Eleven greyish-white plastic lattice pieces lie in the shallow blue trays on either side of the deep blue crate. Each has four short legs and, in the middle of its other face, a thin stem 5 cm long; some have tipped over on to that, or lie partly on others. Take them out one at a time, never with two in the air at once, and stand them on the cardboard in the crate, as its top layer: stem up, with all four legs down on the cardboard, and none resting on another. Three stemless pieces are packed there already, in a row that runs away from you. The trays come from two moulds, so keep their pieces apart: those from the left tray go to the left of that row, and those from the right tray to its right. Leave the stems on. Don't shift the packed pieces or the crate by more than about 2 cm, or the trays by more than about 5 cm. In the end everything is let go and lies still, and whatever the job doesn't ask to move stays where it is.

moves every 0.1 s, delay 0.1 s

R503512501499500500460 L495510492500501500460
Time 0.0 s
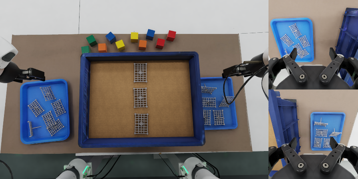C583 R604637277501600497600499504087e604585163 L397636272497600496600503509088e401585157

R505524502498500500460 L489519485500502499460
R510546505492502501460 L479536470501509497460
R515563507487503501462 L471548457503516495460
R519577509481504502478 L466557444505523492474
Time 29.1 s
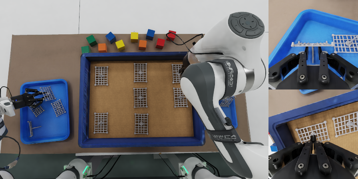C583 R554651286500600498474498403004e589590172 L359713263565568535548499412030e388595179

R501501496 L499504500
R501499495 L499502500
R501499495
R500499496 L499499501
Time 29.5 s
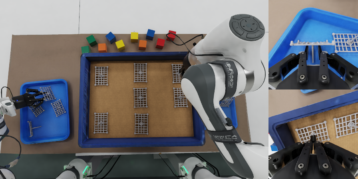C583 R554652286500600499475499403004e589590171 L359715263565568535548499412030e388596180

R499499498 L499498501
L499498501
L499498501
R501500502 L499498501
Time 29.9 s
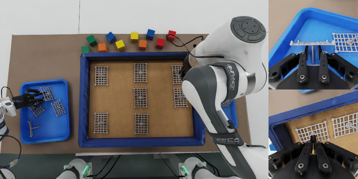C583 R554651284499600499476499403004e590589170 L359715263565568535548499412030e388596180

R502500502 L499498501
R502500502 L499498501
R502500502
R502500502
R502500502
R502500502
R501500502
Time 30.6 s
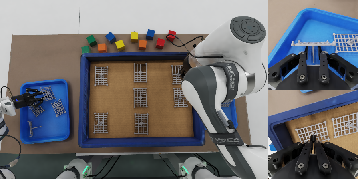C583 R554651284499600499476499403004e590589170 L358714264565568535548500412030e388596180

hold
hold
hold
R500500501500501500526 L500500499500500499470
R500499501500501500526 L500500499500500499470
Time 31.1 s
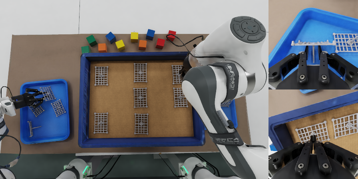C583 R554651285499600499476499403004e590589170 L358714263565568535548500412029e388596180

R500486501500501500525 L500500499500500499473
R500473501500501500512 L501500499500500499488
R511458494500502500500 L502486500500500499495
R522448487500503500500 L502473500500500500495
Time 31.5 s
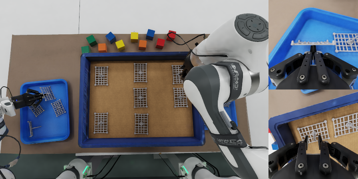C583 R555648285499600500476500403030e591589170 L358714263565568535548500412005e388596179

R544457475500505502500 L510449499500500502495
R561468464501507504500 L519429496499500504495
R573492454500508506500 L534416493498501512495
R577513446500508507500 L546412491498501521496
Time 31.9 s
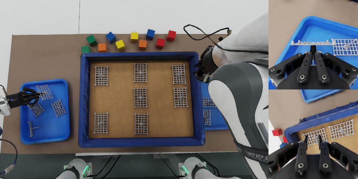C583 R567635282499600503471502404030e596587165 L359703265564569534547500412004e389592172

R573535445501508508500 L558417488498501529496
R567550446502507508500 L565423486500502534496
R560562448502506509500 L566429485500503536496
R556567450502506509500 L562435486500504538496
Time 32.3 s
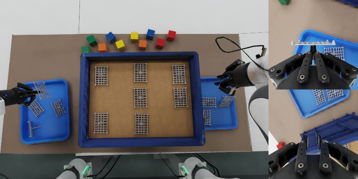C583 R591642271495600504460502408030e608582150 L373679264540588526543508410004e392583145

R553570453502505509500 L557441488499504539496
R551570455503505509500 L551444492498504540496
R548572458503505509500 L549446492495504540496
R546573460503505508500 L547444495493504540496
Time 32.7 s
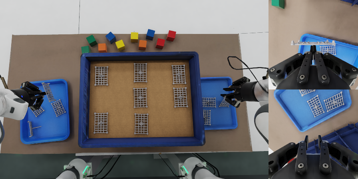C583 R610662261489599507452501412030e616582137 L393660260504598522532519407004e396582128

R535575466502504507500 L547442498492504541496
R526576472502502506500 L549442502492504541496
R509569482502500505500 L555447507491504540496
R497563491501500504500 L562452511491503539496
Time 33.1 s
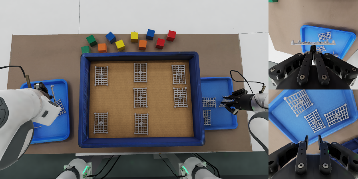C583 R622684253485599509448500415030e619583133 L408642255465593513517520404004e403582131

R492551498500500504500 L569460513490503539496
R492544502499500503500 L575467514489502539496
R494536504499500503500 L582481513489502538496
R495531505500500503500 L588493513489501536496
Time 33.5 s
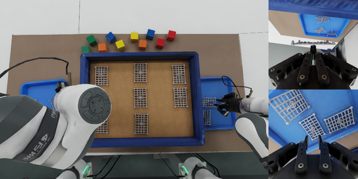C583 R621698251485598510448501415030e618582137 L427629252430571505505512401004e413585150

R495526504500500503500 L589509512491500529496
R496523503500500503500 L588519510493498522496
R496519502500500503500 L565533510497497513496
R496517502500500503500 L542540508500497506496
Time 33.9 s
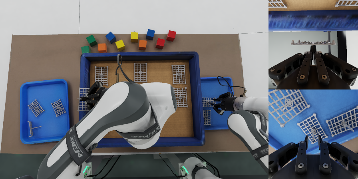C583 R621705252485598510448500414030e616582143 L452631253411546500500500400004e431598173

R497513501500500503500 L518536508502498501496
R497509501500500503500 L504526507504499500496
R498507501500500503500 L500518504504500499496
R498505501501500504500 L501517502504501498496
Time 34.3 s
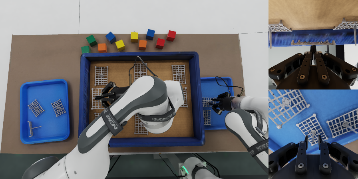C583 R620708252485598509449500414030e615582145 L458644255409541496503497400004e439607181

R498505501501500504500 L501518501504501498496
R498505501501501503500 L501519501504501499496
R499505500 L501517501504501499496
R499504500 L501515501504502499496
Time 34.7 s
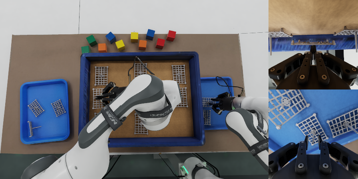C583 R620708252483598510448500414030e615582145 L458648255409542495504497400004e438608182

R499502500 L502511501504502499496
L502507500504502499496
L502504500504502499496
L502502500504502498496
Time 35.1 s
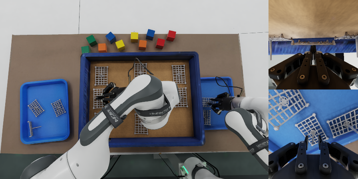C583 R620709252482598510448499415030e615582146 L458651255409541496504498400004e438607182

L502502500504502498496
L502502500503502498496
L501500499503501499496
hold
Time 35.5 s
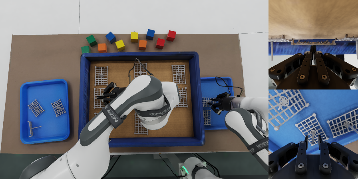C583 R620709252482598510448499415030e615582146 L458652255410543497503499400004e438607181

hold
hold
hold
hold
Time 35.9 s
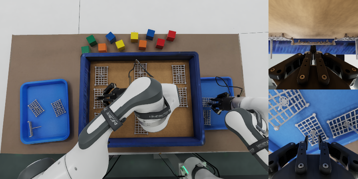C583 R620709252482598510448499415030e615582146 L458651255410543498502501400004e437606180

hold
hold
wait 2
R500499500500500500470 L501501500500500500526
R500499500500500500470 L501501501500500500526
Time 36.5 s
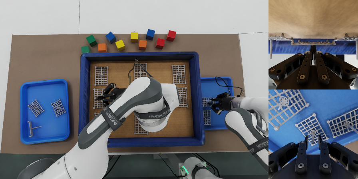C583 R620709252482598510448499415029e615582146 L458651255410543498502501400005e437606180

R500499500500500500472 L501501501500500500525
R500499500500500500489 L501501501500500500513
hold
hold
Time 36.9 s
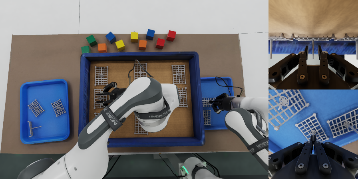C583 R620709252482598510448499415004e615582146 L458651255410543498502501400030e437606180

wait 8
R499486499 L503486500
R499472499 L506472501
R495448497499498500496 L496455499501500498500
R492427494499497500496 L486441497502500497500
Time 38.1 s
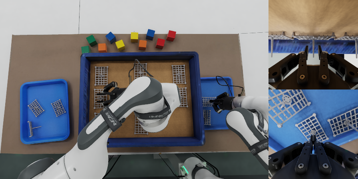C583 R620706253482598510449500414004e616582144 L459649255410544498503502400030e437605180

R486412490500488499496 L459444494507499492500
R482405487500481497496 L435450490511498487500
R478406484500472496496 L413467487515496480500
R475409484500465495496 L398481480519494476500
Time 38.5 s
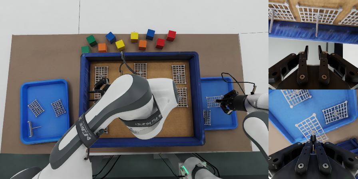C583 R615681252481598507461499408004e619583133 L451636256416554500507510401030e430598173

R474414485499460495496 L391497473521491474500
R473417487499459494496 L390510468522490474500
R469419489498458494496 L394523464521489474500
R466421490498458495496 L399533463520488473500
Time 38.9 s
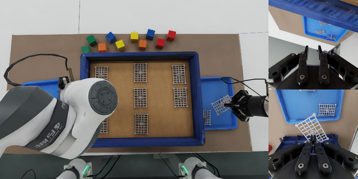C583 R607656247481598502494501400004e621584126 L427632256433574505519524405030e412584152

R459426488498458496496 L406542464518487471500
R453431488498458496496 L412546467516487470500
R440449488497458497496 L417550469515487469500
R428465488497458498496 L422551471514488468500
